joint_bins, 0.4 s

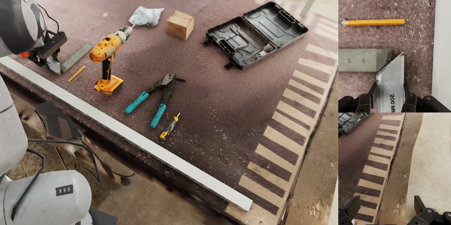R joints -14 -51 -23 -152 -4 129 -30, 345 -470 395, 49 -2 -87, -4 -100 1, 88. L joints 35 40 0 -101 0 141 138, 544 624 19, 0 -1 -100, -97 24 -1, 45. Camera -2 0 854, 50 9 -86, 30 -95 7

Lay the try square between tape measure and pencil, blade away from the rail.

128 128 128 128 128 128 128 255 128 128 128 128 128 129 127 180
